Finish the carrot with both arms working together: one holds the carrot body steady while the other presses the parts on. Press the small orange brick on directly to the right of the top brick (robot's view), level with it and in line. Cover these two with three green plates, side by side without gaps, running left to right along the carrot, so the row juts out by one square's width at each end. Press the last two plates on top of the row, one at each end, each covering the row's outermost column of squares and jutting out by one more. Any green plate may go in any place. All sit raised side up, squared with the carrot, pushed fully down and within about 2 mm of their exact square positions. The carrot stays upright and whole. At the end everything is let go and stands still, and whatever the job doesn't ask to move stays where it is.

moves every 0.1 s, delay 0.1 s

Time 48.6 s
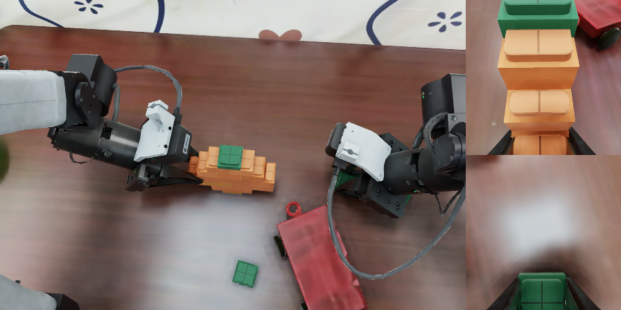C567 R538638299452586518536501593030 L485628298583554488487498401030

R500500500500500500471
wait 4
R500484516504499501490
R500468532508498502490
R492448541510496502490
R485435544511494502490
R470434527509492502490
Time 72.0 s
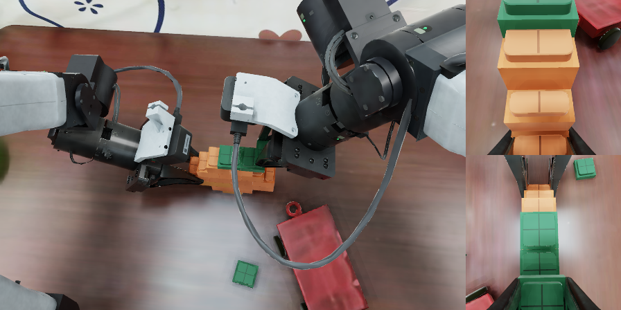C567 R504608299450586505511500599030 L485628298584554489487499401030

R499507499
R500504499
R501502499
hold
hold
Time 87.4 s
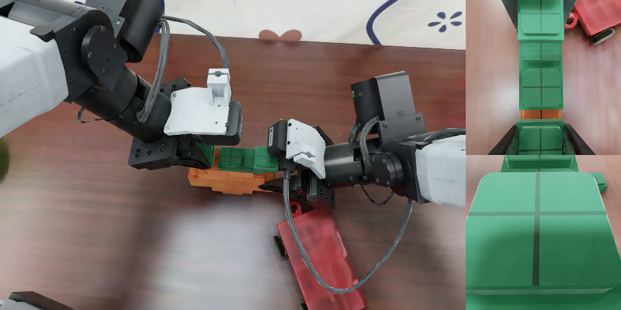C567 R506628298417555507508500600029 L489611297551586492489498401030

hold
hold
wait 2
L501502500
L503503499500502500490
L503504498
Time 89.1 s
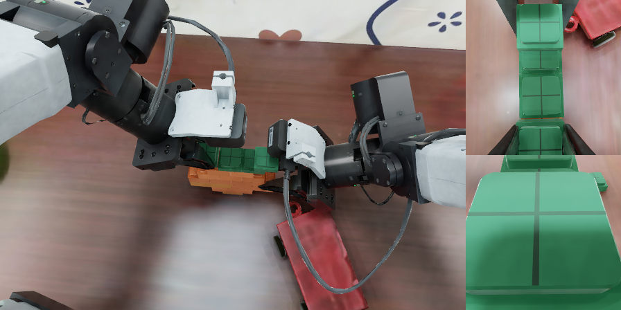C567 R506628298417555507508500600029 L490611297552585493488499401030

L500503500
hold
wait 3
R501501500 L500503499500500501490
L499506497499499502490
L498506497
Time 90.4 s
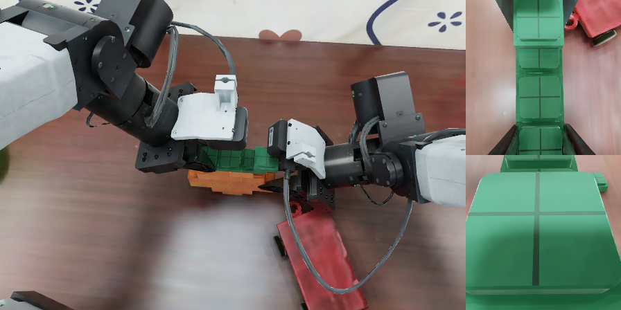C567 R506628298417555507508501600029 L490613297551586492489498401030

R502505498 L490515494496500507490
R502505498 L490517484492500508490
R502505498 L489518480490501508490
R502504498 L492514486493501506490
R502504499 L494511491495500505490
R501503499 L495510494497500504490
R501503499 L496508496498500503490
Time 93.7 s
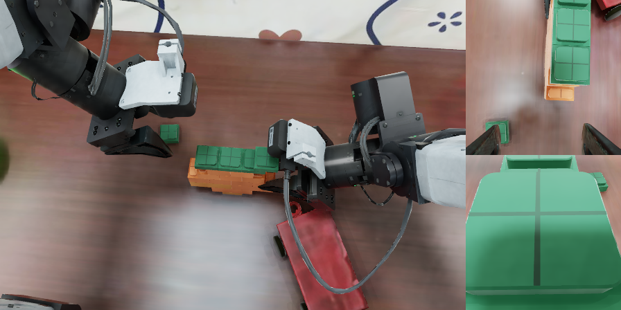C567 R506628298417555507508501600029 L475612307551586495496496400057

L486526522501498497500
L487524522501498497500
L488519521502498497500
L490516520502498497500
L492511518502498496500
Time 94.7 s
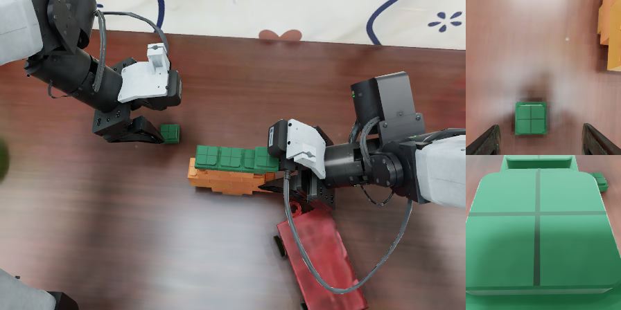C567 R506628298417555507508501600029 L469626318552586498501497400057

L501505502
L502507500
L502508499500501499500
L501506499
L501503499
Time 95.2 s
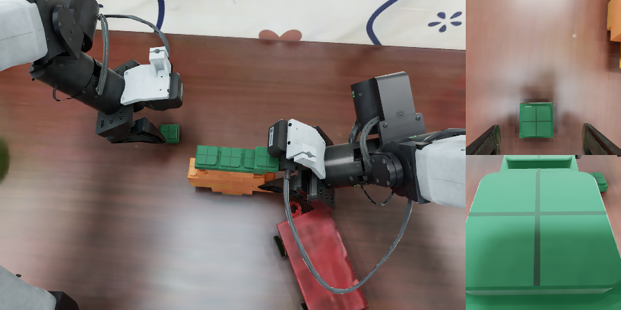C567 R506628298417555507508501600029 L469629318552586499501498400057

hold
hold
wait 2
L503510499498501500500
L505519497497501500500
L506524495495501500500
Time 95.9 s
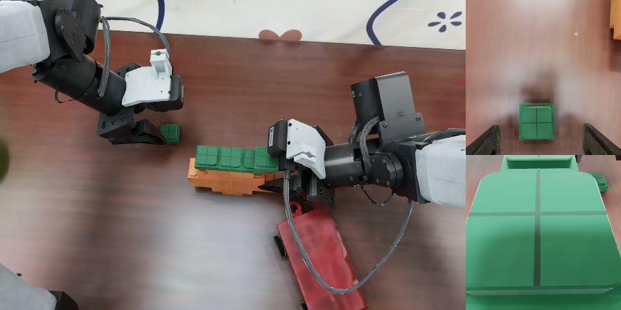C567 R506628298417555507508501600029 L470633318552586497500497400057

L504516494496500500500
L504512498
L504510501
L504511500
L503511499
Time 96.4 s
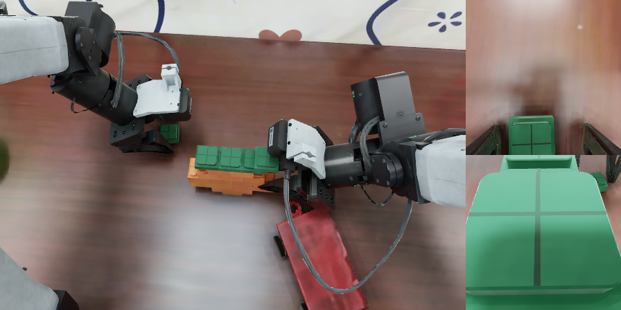C567 R506628298417555507508501600029 L471639318552586496499496400057

L502507499
L502502503501500500500
L501499506502500500500
L501499505
L500499504
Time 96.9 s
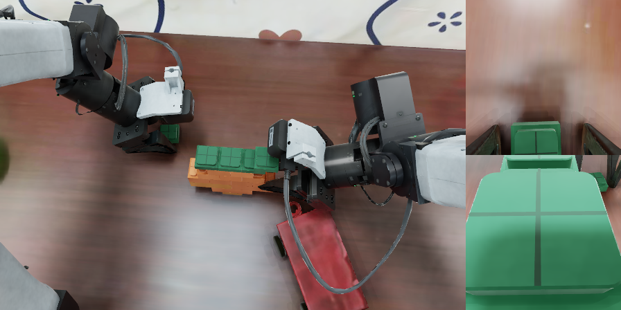C567 R506628298417555507508501600029 L472639319552585497499497400057

L500499504
L500499504
L500499504
L500499504
L500499504
L500499503
L500499503
L500499503
L500499503
L500499502
L500499501
hold
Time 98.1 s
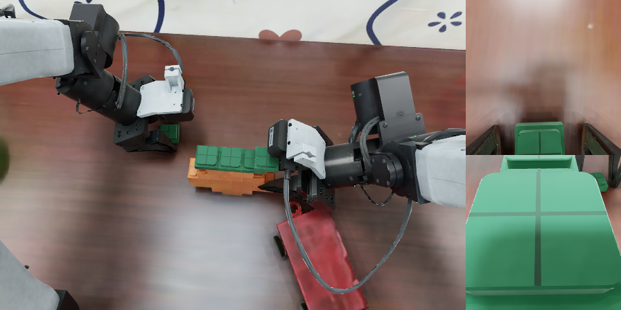C567 R506628298417555507508501600029 L472639319552585497499497400057

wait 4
L500499501501500500460
L500499501501500500460
L500499500500500500463
L500499500500500500470
L500499500500500500470
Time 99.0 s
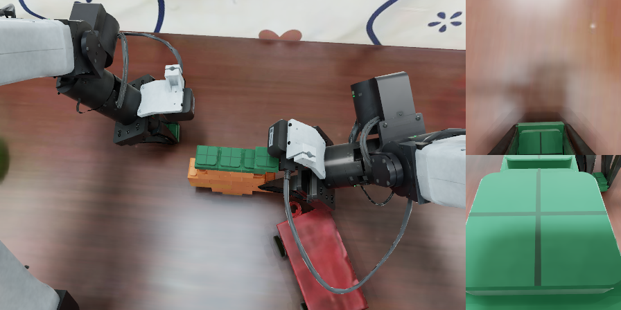C567 R506628298417555507508501600029 L472639319552586498499498400030

L500499500500500500470
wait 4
L501478503503500499490
L502457507506501499490
L505438503507502499490
L507428499508503499490
L512432487506504499490
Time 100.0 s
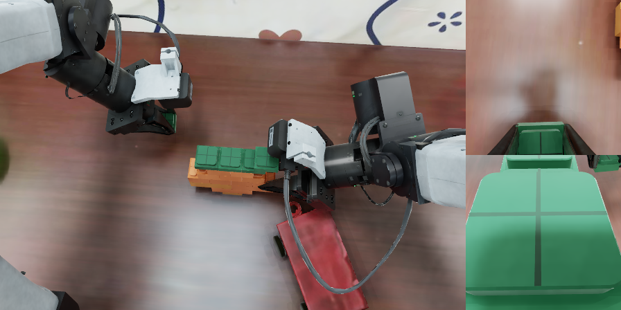C567 R506628298417555507508501600029 L473624319552586498498499400030

L514438479505504499490
L519449467503505500490
L521456460502505500490
L522473462501504500490
L518488470
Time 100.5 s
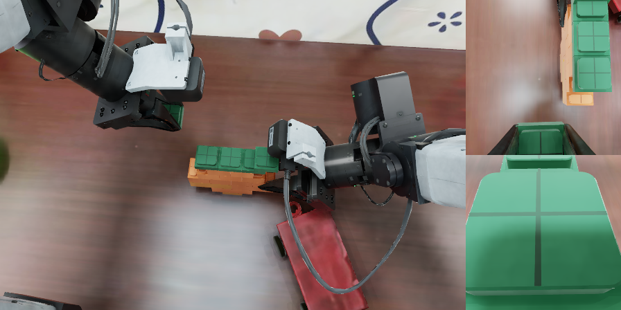C567 R506628298417555507508501600029 L481603307552586497489504401030

L514501475498501500490
L509509476496500501490
L508508481
L504506486
L501508490498499500490
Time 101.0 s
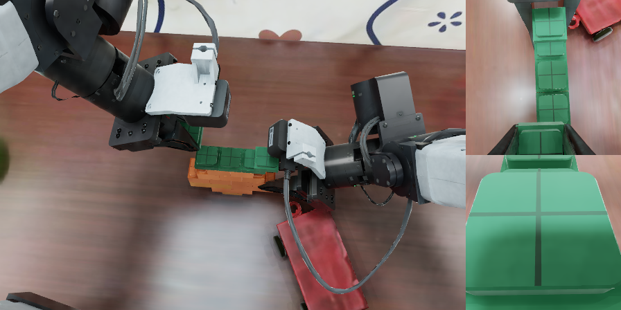C567 R506628298417555507508501600030 L487603299551586496487503401030

L498511493497499500490
L498514493496500501490
L499515494496500500490
L499517495496500500490
L499518494495500501490
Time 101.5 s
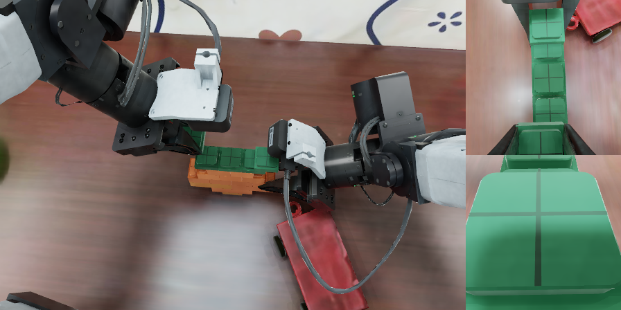C567 R506628298417555507508501600030 L487605299551586495487502401030

L499515494495500501490
L499513494495500500490
L499511494496500500490
L499511494496500500490
L499510494496500500490
L499510494496500500490
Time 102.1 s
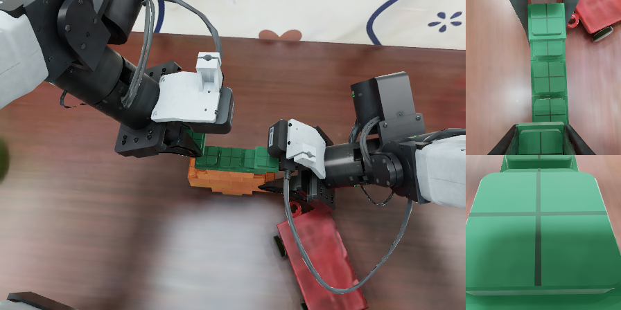C567 R506628298417555507508501600030 L486607299551586493487500401030

L499508495
L500504497
L500501499
L501500500
hold
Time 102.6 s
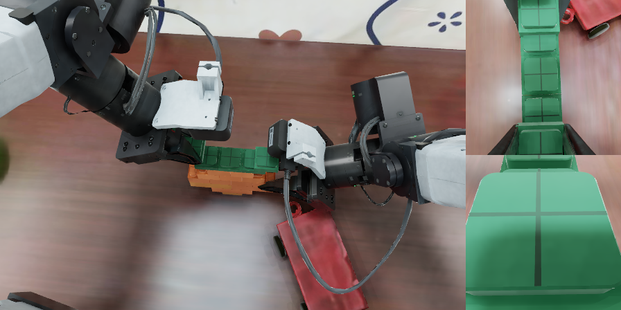C567 R506628298417555507508501600030 L486608298550586492487498401030

hold
hold
hold
L501501499
L501502499500499500490
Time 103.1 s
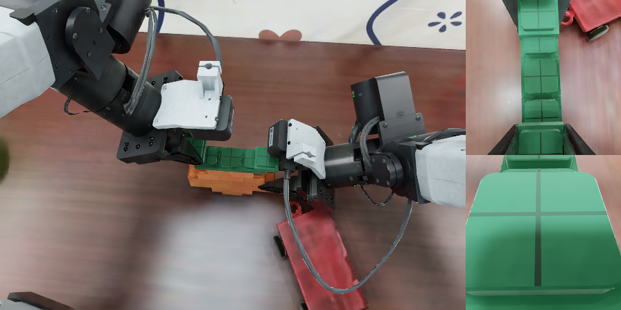C567 R506628298417555507508501600030 L486608298551586491487498401030

L501504499
L500504499
L500502499
hold
hold
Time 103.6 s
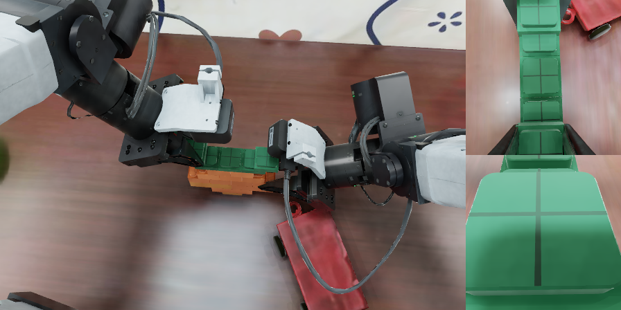C567 R506628298417555507508501600030 L487610298551585492488497401030

hold
L500500499
L501500499
hold
hold
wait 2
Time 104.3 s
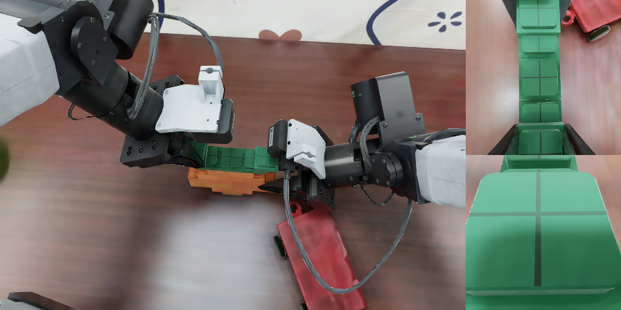C567 R506628298417555507508501600030 L487610297551585492488497401030

R501500500 L499502500
R501501500 L499505499501500502490
L498505499
L498505499
R501502500 L498503499499500502490
R501502499500500499490 L497504499
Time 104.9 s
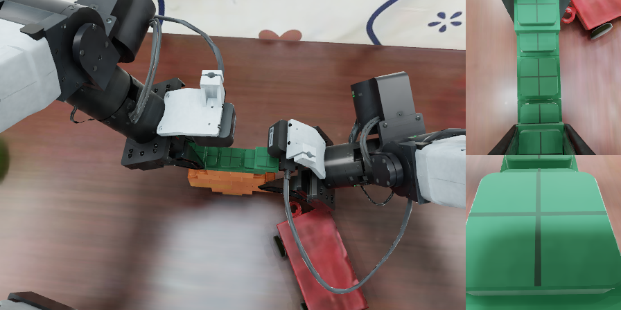C567 R506628298417555507508500600030 L487611297551586492488498401030

R501503499499500499490 L496506498498500503490
R502504498 L496508497497500504490
R502505498499501498490 L498507497497501503490
R502505498 L500507497497501502490
R501504498 L500504498498501501490
R501502499499501499490 L500502499499500501490
R501501500500500500490 L500501500500500500490
R500500500 L500501501
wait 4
R500500500500500500540 L500501501500500500540
R500500500500500500540 L500501501500500500540
R500500500500500500532 L500501501500500500531
R500498501
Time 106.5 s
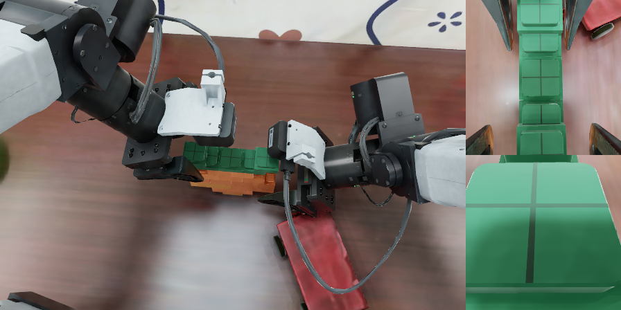C567 R506628298417556506508501600069 L487611297551586493488499401068

R500497501
R499497501
R499497501
R503494501 L498495500
R507491501 L496490500
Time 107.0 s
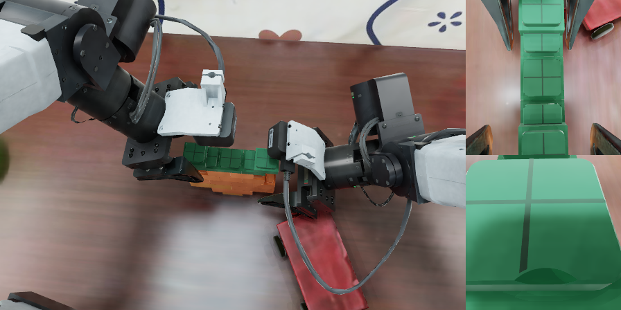C567 R506629296418557504508504600070 L487611297551586492488498401068

R511484502 L494481501
R515476506505500502500 L493471505
R517468510509499503500 L490460510505501498500
R519463512511499504500 L486454512506501498500
R517466513511498504500 L490464511506501498500
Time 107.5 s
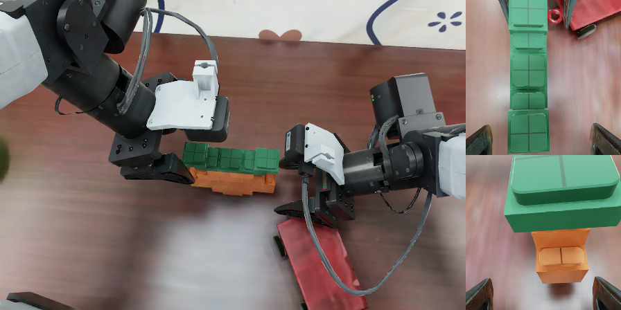C567 R514624293418558503510510599070 L483602296549586488489493401068

R513470513512497503500 L496477511507501497500
R509475512511497503500 L498487507505501498500
R507477511510498502500 L498488505504501498500
R506479511509499502500 L498488505504500498500
R505480511509499502500 L499488505504500498500
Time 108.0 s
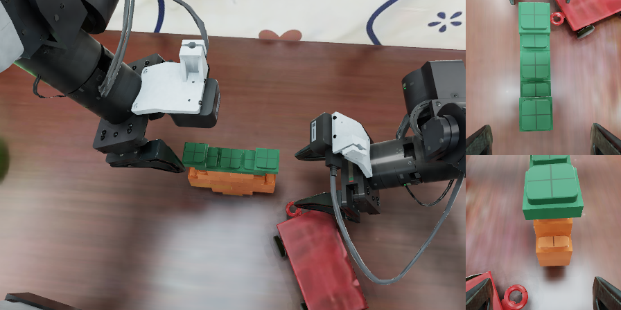C567 R518619294418557503508507599070 L482600297550586490488496401068

R506480510508499502500 L500490504503500498500
R506480510508499502500 L500492502
R505482511508500502500 L500495501
R503484511508500502500 L501497500
R501486510507500502500 L501497499
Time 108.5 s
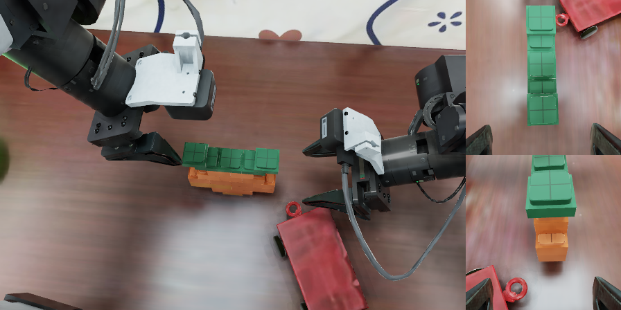C567 R520617294418557504508505600070 L482598298550586492487498401068

R500486509506500502500 L501498499
R500486509506500502500
R500486509506500502500
R500489508505500502500
R500494504
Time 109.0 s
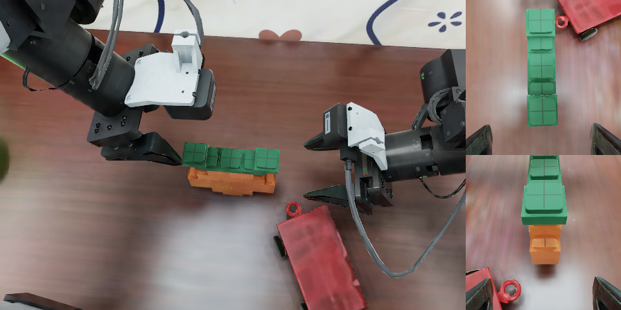C567 R520614296417555506507500600070 L482597298551586492487498401068

R500498502
hold
hold
hold
hold
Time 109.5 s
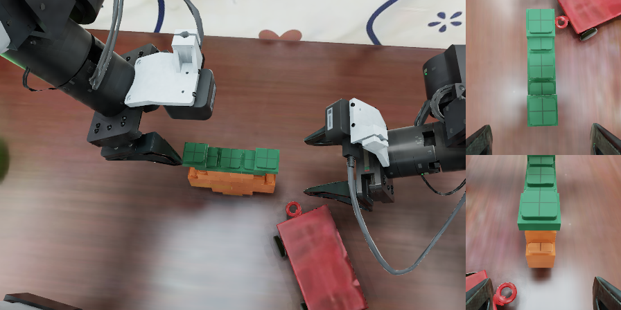C567 R520614296416555507507499600070 L482597298551586492487498401068

hold
hold
hold
hold
hold
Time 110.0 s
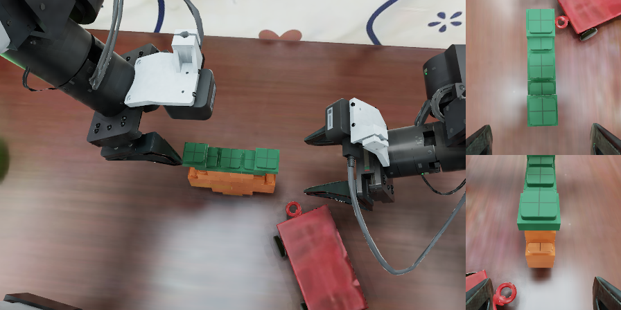C567 R520614296416555507507499600070 L482597298551586492487498401068

hold
hold
hold
hold
hold
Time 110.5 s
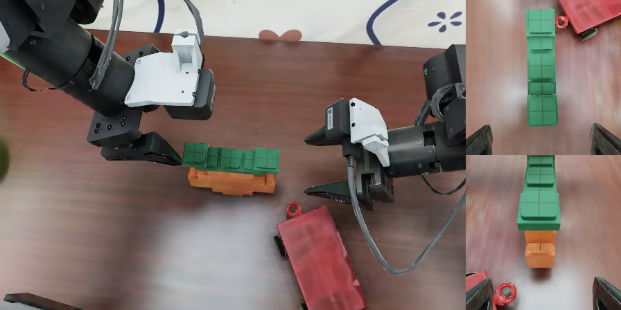C567 R520614296416555507507499600070 L482597298551586492487498401068

done
